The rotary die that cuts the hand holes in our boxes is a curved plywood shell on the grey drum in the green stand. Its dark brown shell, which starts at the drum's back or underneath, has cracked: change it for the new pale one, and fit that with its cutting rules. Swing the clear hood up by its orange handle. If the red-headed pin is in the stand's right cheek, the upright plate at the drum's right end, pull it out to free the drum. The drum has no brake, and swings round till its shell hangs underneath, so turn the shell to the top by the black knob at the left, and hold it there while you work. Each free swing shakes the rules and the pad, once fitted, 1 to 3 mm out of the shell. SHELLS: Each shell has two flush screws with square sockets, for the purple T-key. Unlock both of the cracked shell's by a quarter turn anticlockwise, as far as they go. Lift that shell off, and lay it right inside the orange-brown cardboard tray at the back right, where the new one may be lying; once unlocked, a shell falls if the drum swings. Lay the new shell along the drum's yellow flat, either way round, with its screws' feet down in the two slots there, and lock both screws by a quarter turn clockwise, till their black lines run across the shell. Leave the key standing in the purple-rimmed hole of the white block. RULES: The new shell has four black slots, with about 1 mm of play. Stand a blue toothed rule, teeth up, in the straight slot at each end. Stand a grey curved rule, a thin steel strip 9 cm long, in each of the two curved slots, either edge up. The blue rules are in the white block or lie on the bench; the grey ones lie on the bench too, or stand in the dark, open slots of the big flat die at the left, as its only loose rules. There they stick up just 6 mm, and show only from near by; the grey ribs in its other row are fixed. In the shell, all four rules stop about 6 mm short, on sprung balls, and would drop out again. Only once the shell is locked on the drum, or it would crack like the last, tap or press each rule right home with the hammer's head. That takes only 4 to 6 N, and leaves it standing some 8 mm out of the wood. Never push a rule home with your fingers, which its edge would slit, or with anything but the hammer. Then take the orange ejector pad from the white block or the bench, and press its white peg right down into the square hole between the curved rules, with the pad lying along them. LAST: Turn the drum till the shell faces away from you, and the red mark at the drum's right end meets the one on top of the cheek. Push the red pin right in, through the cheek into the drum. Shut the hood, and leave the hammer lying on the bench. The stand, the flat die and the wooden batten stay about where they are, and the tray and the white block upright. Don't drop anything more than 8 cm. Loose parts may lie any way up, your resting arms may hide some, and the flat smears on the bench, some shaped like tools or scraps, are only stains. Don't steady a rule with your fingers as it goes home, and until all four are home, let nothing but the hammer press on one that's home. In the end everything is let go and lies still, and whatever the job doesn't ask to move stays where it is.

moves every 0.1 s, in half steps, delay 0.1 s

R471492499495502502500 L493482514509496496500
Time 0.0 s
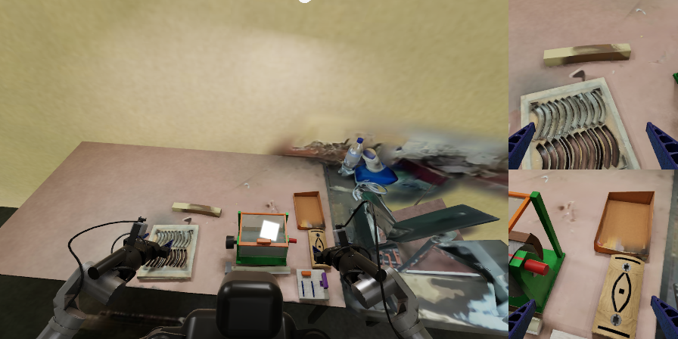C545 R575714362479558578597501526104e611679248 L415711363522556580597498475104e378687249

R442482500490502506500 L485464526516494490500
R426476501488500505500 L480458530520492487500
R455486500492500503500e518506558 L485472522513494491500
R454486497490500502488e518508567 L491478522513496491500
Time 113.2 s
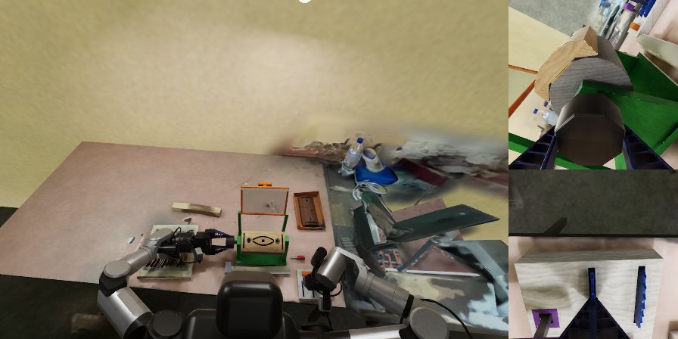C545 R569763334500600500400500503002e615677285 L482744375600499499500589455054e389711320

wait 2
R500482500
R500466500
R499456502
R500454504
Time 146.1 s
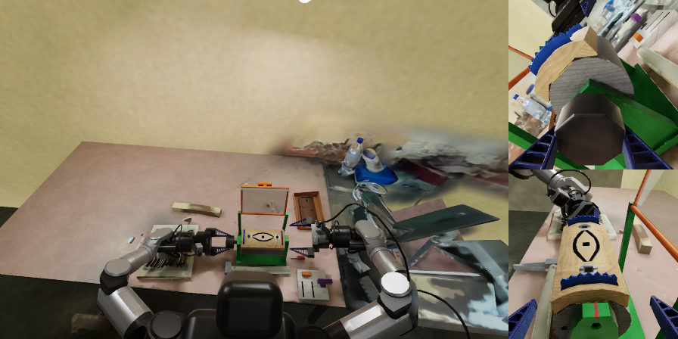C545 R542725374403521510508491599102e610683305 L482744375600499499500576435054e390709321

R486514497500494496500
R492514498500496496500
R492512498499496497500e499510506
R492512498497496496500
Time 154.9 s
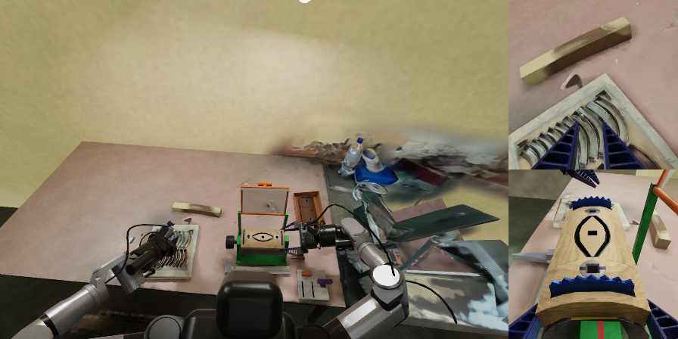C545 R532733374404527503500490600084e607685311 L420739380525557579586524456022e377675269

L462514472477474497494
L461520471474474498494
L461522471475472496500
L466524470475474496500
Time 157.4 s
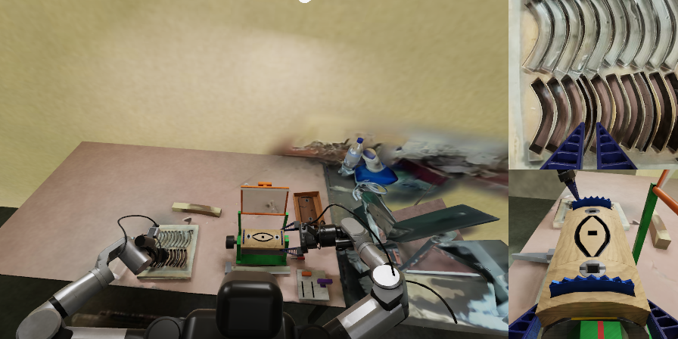C545 R532733374404527503500490600084e607685311 L404759364500590543600500499013e376678280

L501530503
L500522500
L500512500
L501506498
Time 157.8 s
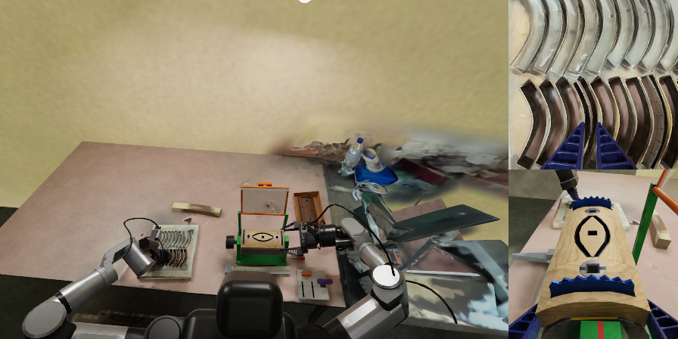C545 R532733374404527503500490600084e607685311 L404764365500590543600500500013e376679282

L500502500500498500488
L500502500498498499488
hold
hold
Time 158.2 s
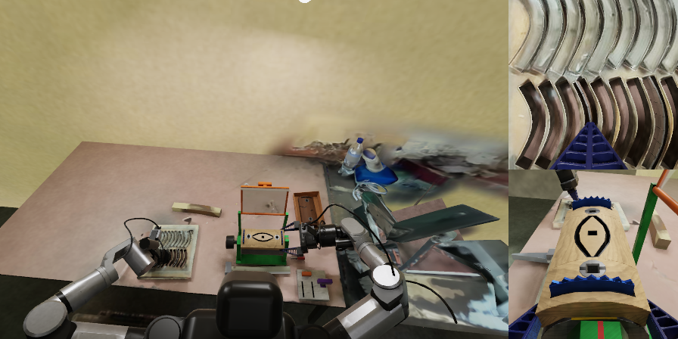C545 R532733374404527503500490600084e607685311 L404765365500591542600500501001e376679283

hold
hold
L501486498
L501472498
L498454504
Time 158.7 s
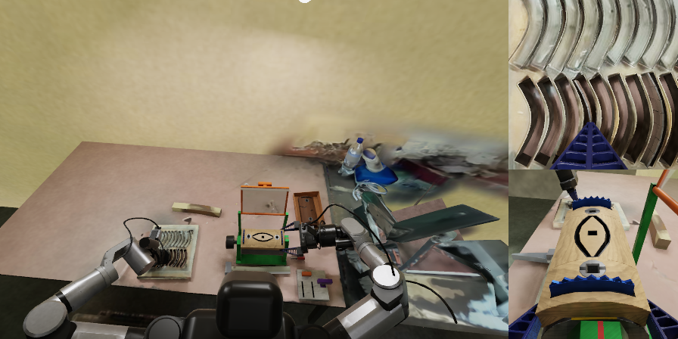C545 R532733374404527503500490600084e607685311 L404764364500591541600500501001e376679283

L497446505
L499464506
L499486506
hold
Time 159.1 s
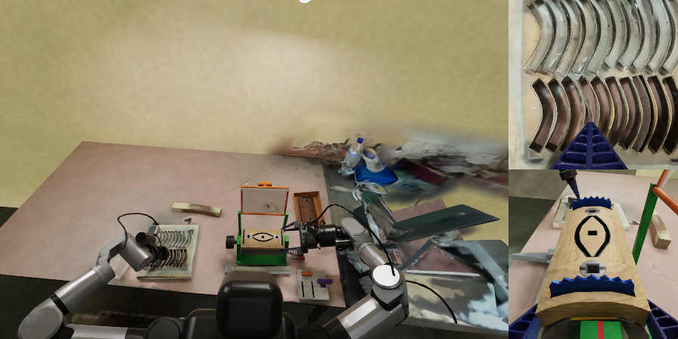C545 R532733374404527503500490600084e607685311 L404757365500591541600500501001e376678281

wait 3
R501502498509500500490 L527484500502510501500
R501502494518500500490 L553470497501522503500
R500502491520500501490 L569466496500526504500
R500502491520500501490 L568470498503526504500
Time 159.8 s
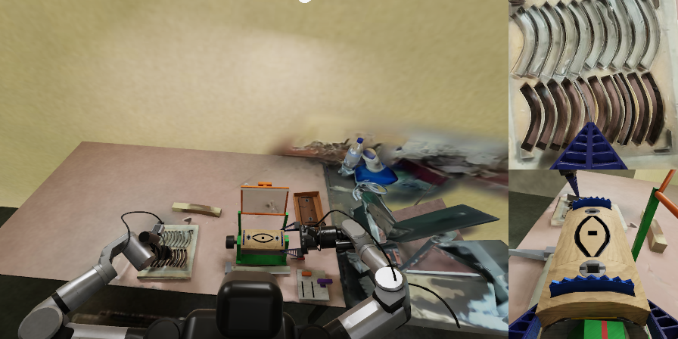C545 R532733373404526505500482598084e608685309 L410753365502591541600501492001e376678283

R499502493520500501490 L572472498503528504500
R499502493518500500490 L567476495503526504500
R500502496510500498490 L566472497503526504500
L567470495503526504499
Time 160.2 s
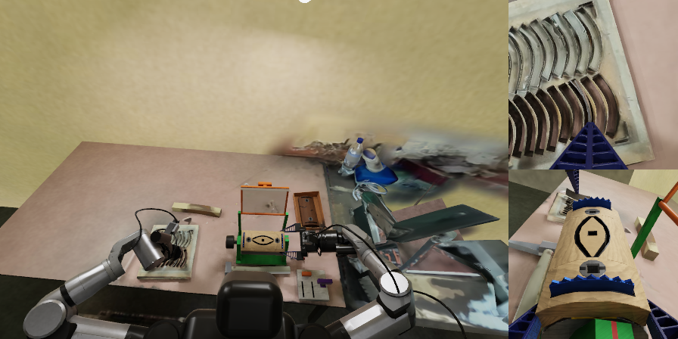C545 R532734372404525508500469595084e610685305 L424748364507590542597504474002e377677288

L565468499503524504499
L562466497503526504499
L563460498503526504499
L558458500504524502499e520476528
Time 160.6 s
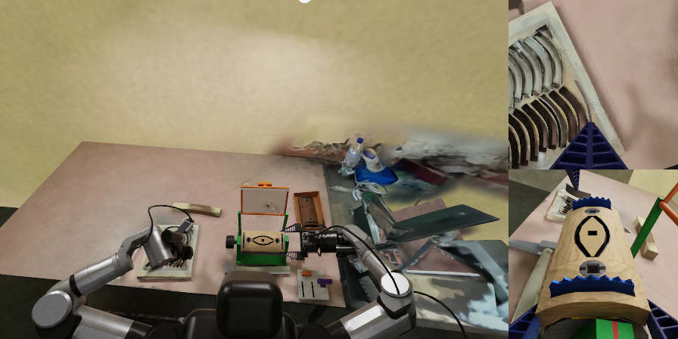C545 R532734372404526509500469595084e610685305 L437741363513590541590507458002e379677295

L557456502505524503499e523470525
L555454503504524504499
L558456500503524504499
L559456503504524502499
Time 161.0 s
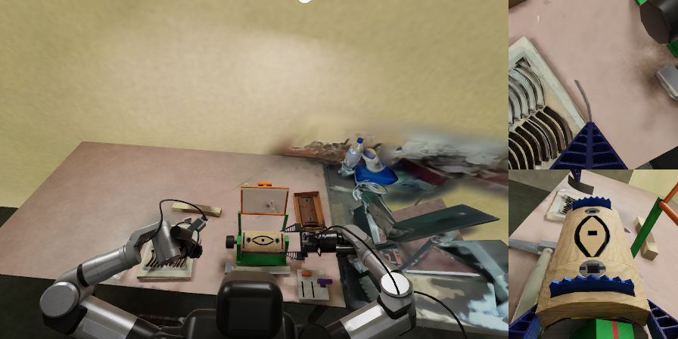C545 R532734372404526509500469595084e610685305 L449733363518590540581510443002e384672301

L561456503505526503499
L559456503504524504499
L561460503503524504499e538468523
L563462504504526502499e539466521
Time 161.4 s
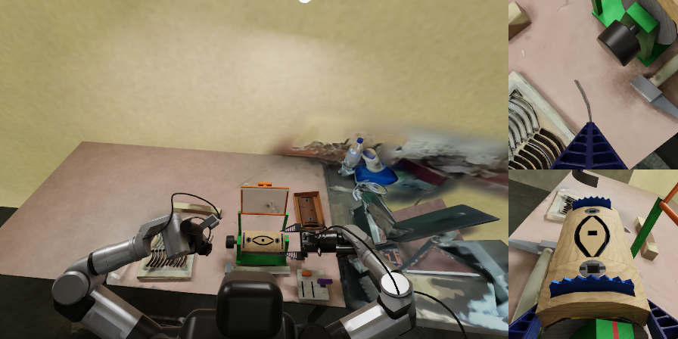C545 R532734372404526509500469595084e610685305 L461724363523589539569513429002e390669308

L557466506505522503499
L563470504505524503499
L568472502505526503499
L562476502504522502500
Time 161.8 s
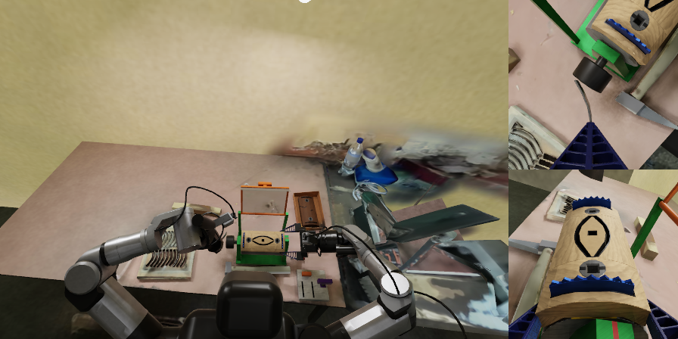C545 R532734372404526509500469595084e610685305 L473718364528589537555517418002e398663313

L563480500504524502499
L569482501505526503499e546476516
L562486502504522502500e542476510
L558494500505522503499
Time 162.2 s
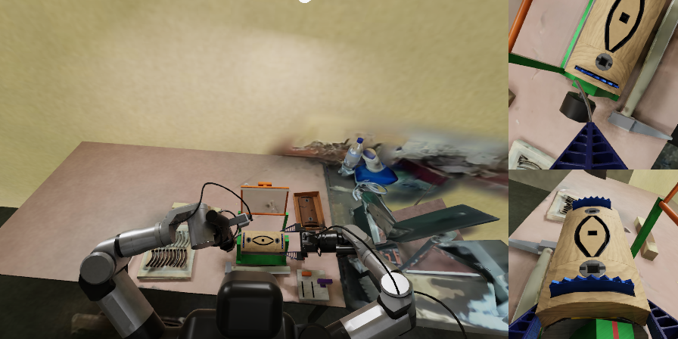C545 R532734372404526509500469595084e610685305 L487714364532588534540520410002e407660318

L565498499505526503499
L557500497505524503499
L557506497506522501500
L563516494506526501499
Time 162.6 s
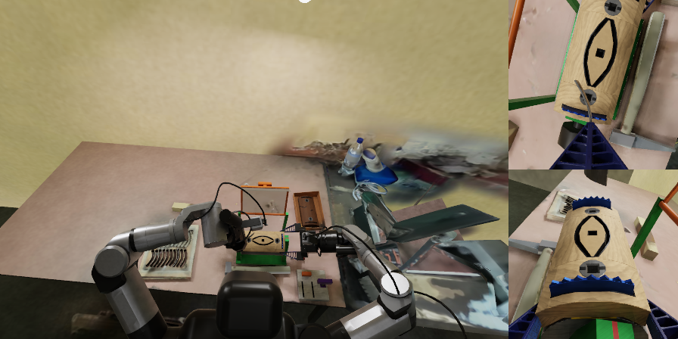C545 R532734372404526509500469595084e610685305 L499714364536588532524525406002e415658321

L555516492504524502500
L544516497504518502500e530496508
L540516500504516500499e527494504
L535516497504514500499
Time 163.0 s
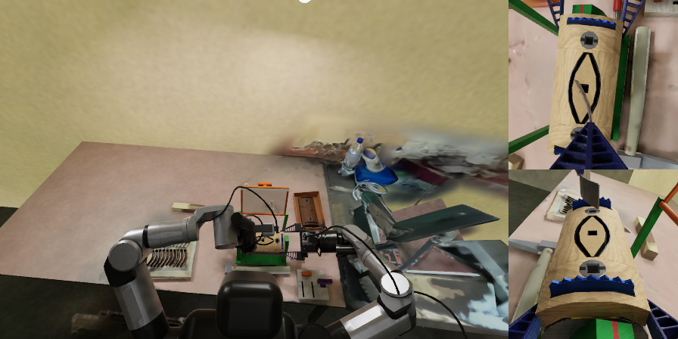C545 R532734372404526509500469595084e610685305 L510717363540587529508528404002e421658325

L528512498504510500499
L523510498502508501499
L516510499502508501499
L512506499
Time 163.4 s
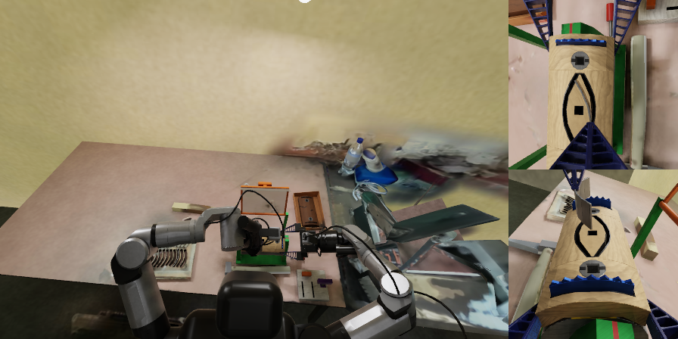C545 R532734372404526509500469595084e610685305 L515719363542586528501531405002e425658326

L504508500
L502512501
L499516502
L499516502
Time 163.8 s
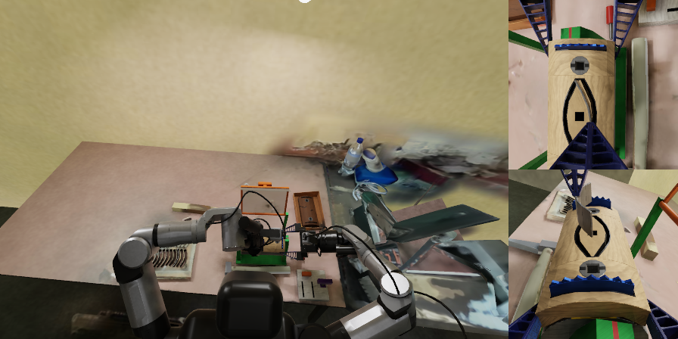C545 R532734372404526509500469595084e610685305 L516720363543586528500531405002e425659326

L499514502
L500510500
L501508498
L501506498
